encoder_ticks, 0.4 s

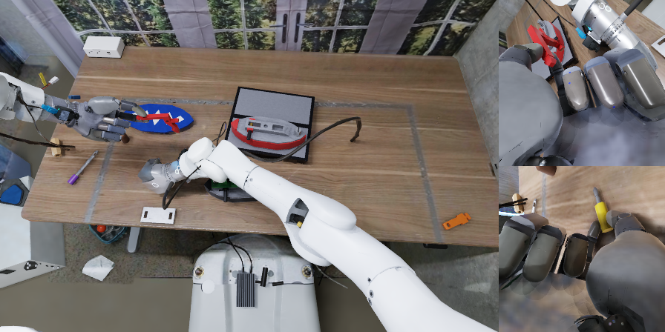R joints -8 9 -68 -49 -144 32 -31, 503 281 9, 75 27 -60, 34 -94 0, 10, tips -61 -154 223, -61 -173 224, -31 -144 132, -12 -150 119, 3 -158 114. L joints 5 63 39 -82 -52 76 -48, 536 253 266, -14 -99 -3, -3 3 -100, 8, tips -61 155 217, -61 172 218, -29 146 128, -12 151 120, 5 160 111. Camera 121 -9 855, 42 1 -91, 0 -100 -2
1958,2155,1273,1487,409,2407,1697,10,-61,-154,223,-61,-173,224,-31,-144,132,-12,-150,119,3,-158,114,2104,2770,2497,1110,1455,2909,1499,8,-61,155,217,-61,172,218,-29,146,128,-12,151,120,5,160,111

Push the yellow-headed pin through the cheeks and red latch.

1870,1998,1306,1172,447,2441,1785,0,-61,-154,223,-61,-173,224,-31,-144,132,-12,-150,120,3,-158,114,2196,2790,2430,1067,1385,2864,1557,0,-61,155,217,-61,172,218,-29,146,128,-12,151,121,5,160,111
